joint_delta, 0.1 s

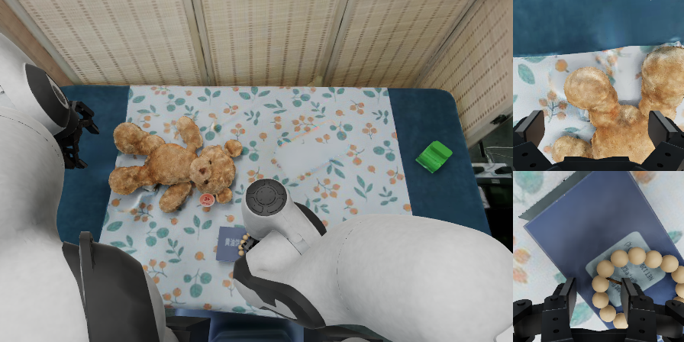R joints -2 3 40 -158 -7 161 127, 304 -5 65, 1 0 -100, -79 62 0, 38. L joints 99 -21 -75 -134 -26 126 -92, 456 425 225, 0 0 -100, 100 -5 0, 84. Camera 142 -1 868, 39 3 -92, 6 -100 -1

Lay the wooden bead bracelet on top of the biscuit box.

R501496501502507492496500 L500500500500500500500499
